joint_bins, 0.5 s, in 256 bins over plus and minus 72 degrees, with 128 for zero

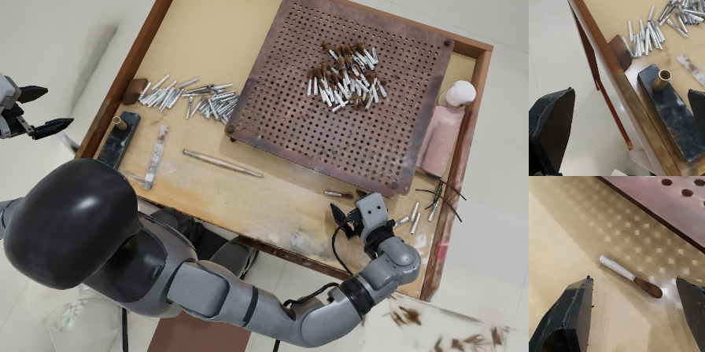R joints -14 -72 -6 33 38 3 83, 269 -311 30, 48 67 -56, 80 -60 -2, 59. L joints 40 64 106 -36 -62 84 -57, 162 285 139, 77 -29 -57, -34 -94 1, 80. Camera 87 -193 749, 21 9 -97, 44 -90 1

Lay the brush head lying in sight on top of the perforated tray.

122 133 134 130 124 127 124 185 128 128 128 128 128 128 128 255
